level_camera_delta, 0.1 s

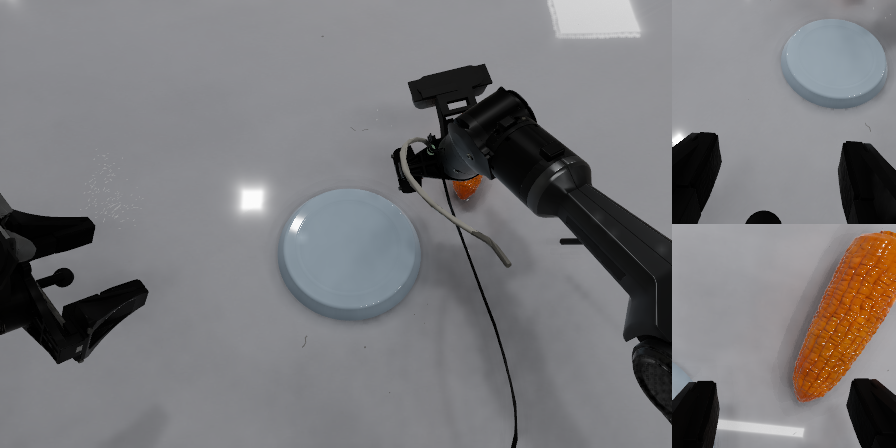R 148 615 394, 1 91 41, 97 -11 21, 77. L -216 477 198, 61 55 56, 68 -1 -73, 68. Camera 694, 0 89 45, 100 0 0

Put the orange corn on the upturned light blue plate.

R522486517503524504501 L500500500500500500501
